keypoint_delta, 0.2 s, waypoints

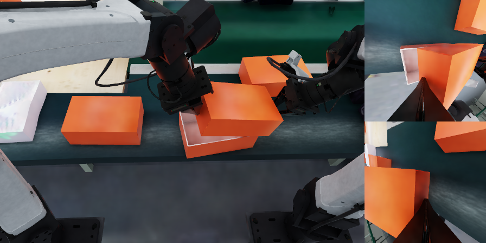R 227 468 357, -61 78 12, 78 58 23, 0. L 38 424 324, 34 94 9, 92 -35 19, 0. Camera 552, 2 82 57, 100 -2 0

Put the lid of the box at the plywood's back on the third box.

R485469494494495486493496486 L491498496515492509517495510
